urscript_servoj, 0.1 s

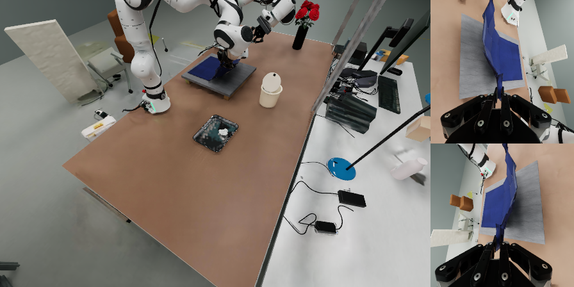R joints 31 3 -7 -122 35 97 -73, 335 -206 267, -55 37 -75, 81 2 -59, 11. L joints 41 68 -92 -112 27 96 28, 361 174 265, -60 -29 -75, -80 14 59, 12. Camera 850 -1146 862, -31 50 -81, 86 51 -2
servoj([0.5466, 0.0573, -0.1235, -2.1312, 0.6092, 1.6992, -1.2715]) # right
rq_move(222) # right
servoj([0.7136, 1.1937, -1.6030, -1.9476, 0.4701, 1.6831, 0.4970]) # left
rq_move(221) # left

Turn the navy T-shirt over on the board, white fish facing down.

servoj([0.5442, 0.0545, -0.1203, -2.1345, 0.6138, 1.7000, -1.2711]) # right
rq_move(255) # right
servoj([0.7231, 1.1945, -1.6055, -1.9569, 0.4690, 1.6863, 0.4968]) # left
rq_move(254) # left
